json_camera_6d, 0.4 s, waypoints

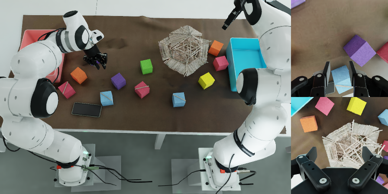R 406 -360 1091, -23 47 85, -60 63 -50, 88. L -248 -168 1226, 24 57 78, 96 -2 -28, 36. Camera 1197, 1 -39 -92
{"right": {"position": [0.406, -0.360, 1.091], "rotation": [0.769, 0.624, -0.138, -0.598, 0.625, -0.502], "gripper": 0.088}, "left": {"position": [-0.248, -0.168, 1.226], "rotation": [0.142, -0.821, 0.552, 0.959, -0.024, -0.281], "gripper": 0.036}}

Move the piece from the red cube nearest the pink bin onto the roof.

{"right": {"position": [0.407, -0.360, 1.091], "rotation": [0.769, 0.624, -0.139, -0.598, 0.625, -0.502], "gripper": 0.088}, "left": {"position": [-0.402, -0.108, 1.213], "rotation": [0.200, -0.888, 0.413, 0.978, 0.160, -0.131], "gripper": 0.036}}
